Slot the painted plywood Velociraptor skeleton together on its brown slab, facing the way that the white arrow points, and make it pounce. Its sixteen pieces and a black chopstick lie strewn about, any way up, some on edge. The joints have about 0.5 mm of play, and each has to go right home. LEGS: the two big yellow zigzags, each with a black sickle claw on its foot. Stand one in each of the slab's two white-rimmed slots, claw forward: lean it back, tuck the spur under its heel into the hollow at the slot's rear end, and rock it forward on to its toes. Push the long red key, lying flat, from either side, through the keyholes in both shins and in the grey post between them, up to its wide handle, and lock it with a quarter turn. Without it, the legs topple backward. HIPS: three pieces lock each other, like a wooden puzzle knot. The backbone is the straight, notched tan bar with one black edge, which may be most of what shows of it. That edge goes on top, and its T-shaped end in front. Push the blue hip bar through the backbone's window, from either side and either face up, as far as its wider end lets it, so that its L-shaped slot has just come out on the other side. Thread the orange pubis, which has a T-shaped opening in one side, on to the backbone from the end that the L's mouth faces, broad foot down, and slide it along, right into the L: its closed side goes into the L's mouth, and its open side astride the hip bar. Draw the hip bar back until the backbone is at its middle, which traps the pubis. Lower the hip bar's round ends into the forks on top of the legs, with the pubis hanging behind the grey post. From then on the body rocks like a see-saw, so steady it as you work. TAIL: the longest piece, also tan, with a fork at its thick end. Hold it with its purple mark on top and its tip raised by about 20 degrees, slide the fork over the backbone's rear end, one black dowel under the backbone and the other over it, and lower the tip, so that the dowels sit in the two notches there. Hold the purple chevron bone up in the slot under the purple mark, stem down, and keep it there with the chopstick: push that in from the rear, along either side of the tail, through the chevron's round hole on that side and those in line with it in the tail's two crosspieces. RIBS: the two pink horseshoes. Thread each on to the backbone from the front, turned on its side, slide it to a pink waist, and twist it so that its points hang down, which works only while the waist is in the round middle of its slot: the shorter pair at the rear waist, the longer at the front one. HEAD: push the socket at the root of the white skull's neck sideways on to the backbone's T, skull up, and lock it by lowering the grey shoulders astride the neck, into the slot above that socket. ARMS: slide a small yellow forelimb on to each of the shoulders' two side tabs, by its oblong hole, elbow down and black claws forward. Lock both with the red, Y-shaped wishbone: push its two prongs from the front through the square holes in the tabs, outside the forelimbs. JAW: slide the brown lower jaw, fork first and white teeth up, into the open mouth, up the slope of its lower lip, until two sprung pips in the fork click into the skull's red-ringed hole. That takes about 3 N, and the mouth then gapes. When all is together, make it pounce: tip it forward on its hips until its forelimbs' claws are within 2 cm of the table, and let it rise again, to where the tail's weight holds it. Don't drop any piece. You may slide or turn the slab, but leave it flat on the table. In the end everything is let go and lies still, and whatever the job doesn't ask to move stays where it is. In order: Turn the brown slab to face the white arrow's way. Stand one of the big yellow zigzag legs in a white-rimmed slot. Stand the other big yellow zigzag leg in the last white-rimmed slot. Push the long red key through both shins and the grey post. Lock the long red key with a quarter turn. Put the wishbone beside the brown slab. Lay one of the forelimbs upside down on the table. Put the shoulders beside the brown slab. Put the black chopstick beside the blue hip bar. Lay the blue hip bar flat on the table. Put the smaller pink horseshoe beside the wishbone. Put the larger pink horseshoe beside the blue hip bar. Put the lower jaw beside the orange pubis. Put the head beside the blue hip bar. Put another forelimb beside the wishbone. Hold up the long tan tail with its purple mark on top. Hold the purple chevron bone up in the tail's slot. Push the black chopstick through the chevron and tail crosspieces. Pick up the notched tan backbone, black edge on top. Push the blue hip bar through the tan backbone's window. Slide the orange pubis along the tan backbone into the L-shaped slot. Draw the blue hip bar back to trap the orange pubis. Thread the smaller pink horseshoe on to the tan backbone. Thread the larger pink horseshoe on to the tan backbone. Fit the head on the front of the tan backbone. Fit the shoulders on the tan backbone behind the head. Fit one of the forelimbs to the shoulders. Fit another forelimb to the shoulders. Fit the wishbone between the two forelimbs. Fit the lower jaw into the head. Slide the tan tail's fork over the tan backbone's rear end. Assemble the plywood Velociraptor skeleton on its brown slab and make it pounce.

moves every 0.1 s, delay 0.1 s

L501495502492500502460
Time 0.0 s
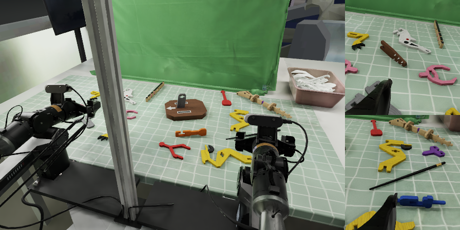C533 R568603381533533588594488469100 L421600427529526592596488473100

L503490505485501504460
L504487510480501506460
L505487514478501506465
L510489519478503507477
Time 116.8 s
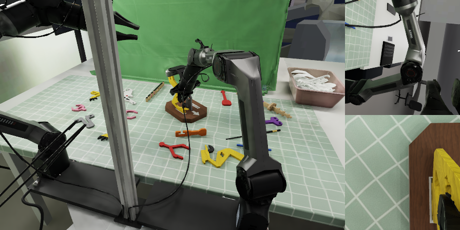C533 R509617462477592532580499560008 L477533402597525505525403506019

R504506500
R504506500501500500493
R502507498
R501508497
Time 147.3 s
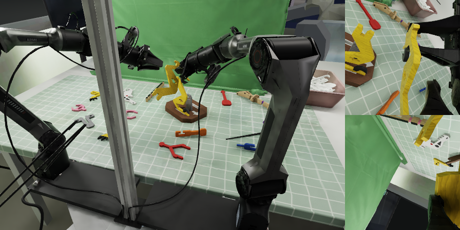C533 R505576448446550568449545427027 L489566432587539529549439438019

R502488504502501503490 L504515504506501505500
R502488504502501502490 L503514503504501505500
R502488504503501502490 L503515503504501505500
R501491502 L503514503504501505500
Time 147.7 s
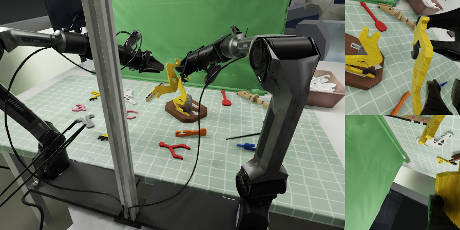C533 R505574449447549569447544428027 L490569434586541531551445433019

R500494501 L502514503505501505500
R500496500 L502512502504501504500
R500497500 L501509501502501503500
R500498500 L501507500
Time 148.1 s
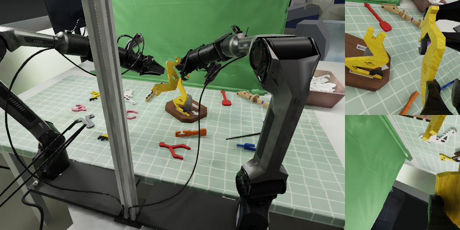C533 R505573449446547570446544428027 L491572435584543533552451430019

R501498500 L501505499
L501505499
L501505499
L501505499
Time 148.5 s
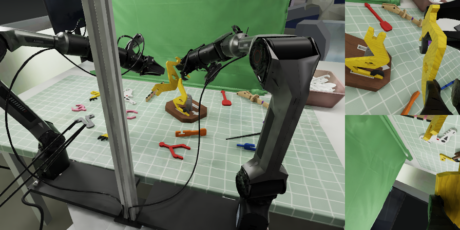C533 R506573450446547570446544428027 L491572435584543533552451430019

L501504499
L501503500
hold
hold
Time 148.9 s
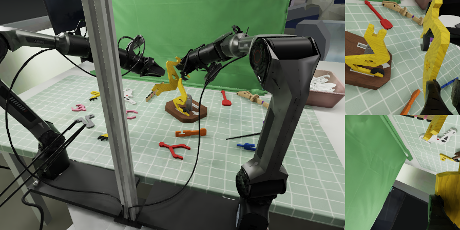C533 R506573450446547570446545428027 L491574434584544532552451430019

hold
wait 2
L504502501
L509505503
L512507504501499501500
